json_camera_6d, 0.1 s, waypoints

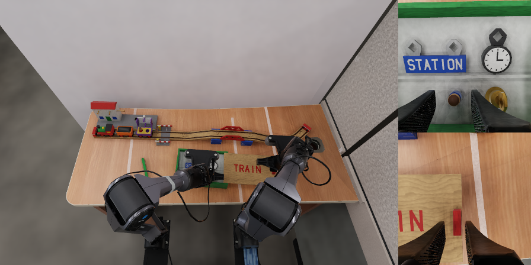R 281 129 889, 0 35 94, 100 6 -3, 21. L 4 160 928, 0 15 99, 100 8 -2, 38. Camera 921, 0 -50 -86
{"right": {"position": [0.281, 0.129, 0.889], "rotation": [0.067, -0.934, 0.351, 0.998, 0.062, -0.026], "gripper": 0.021}, "left": {"position": [0.004, 0.160, 0.928], "rotation": [0.077, -0.986, 0.148, 0.997, 0.075, -0.015], "gripper": 0.038}}

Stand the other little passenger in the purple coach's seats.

{"right": {"position": [0.280, 0.128, 0.890], "rotation": [0.071, -0.933, 0.353, 0.997, 0.065, -0.029], "gripper": 0.022}, "left": {"position": [0.006, 0.159, 0.930], "rotation": [0.064, -0.987, 0.146, 0.998, 0.060, -0.028], "gripper": 0.040}}
